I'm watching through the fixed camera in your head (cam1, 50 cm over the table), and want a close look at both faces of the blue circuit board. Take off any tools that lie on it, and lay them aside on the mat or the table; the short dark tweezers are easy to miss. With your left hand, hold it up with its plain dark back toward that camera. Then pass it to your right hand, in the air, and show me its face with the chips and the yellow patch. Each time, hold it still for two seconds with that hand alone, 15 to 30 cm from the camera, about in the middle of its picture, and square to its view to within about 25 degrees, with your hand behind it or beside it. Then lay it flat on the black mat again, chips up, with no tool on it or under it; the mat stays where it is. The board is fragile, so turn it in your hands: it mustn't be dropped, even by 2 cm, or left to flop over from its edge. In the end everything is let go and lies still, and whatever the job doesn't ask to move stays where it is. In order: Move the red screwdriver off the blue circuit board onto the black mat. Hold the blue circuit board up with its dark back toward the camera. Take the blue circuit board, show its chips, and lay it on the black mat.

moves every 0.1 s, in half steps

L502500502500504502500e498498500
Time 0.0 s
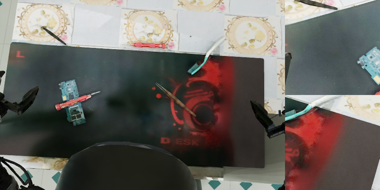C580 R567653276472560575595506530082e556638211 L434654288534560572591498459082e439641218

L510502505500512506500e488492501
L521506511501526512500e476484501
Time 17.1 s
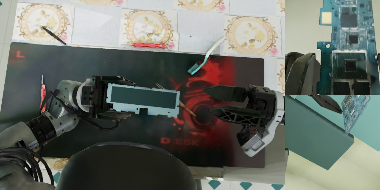C580 R527622271401499515493416446073e577616221 L499619268576437483511487599045e436633245

R502494502 L496492506
R504494504 L496492506
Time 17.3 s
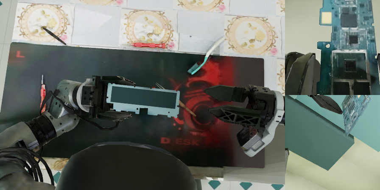C580 R527622271401499515492416446073e577616221 L499619268576437483510486599045e436633245

R504494504 L496492506
R502494504 L498496504
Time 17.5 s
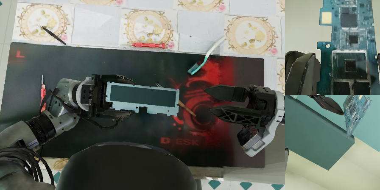C580 R527622271401499515492416446073e577616221 L499618269575436483510486598045e436633245

R502494502
R500496500
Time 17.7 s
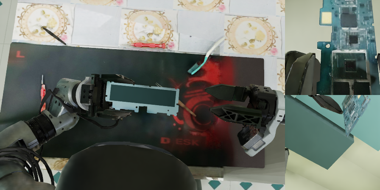C580 R527621271401499515492416446073e577616221 L499618269575436483510486598045e436633245

hold
hold
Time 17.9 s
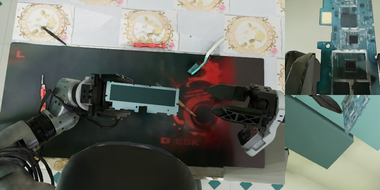C580 R527621272401499516492417445073e577616221 L499618269575436483510485598045e436633245

hold
hold
hold
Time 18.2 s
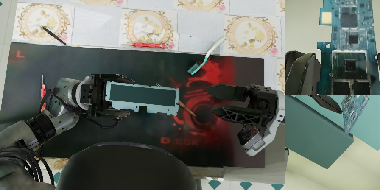C580 R527621272401499516492417445073e577616221 L499618269575436483510485598045e436633245

hold
hold
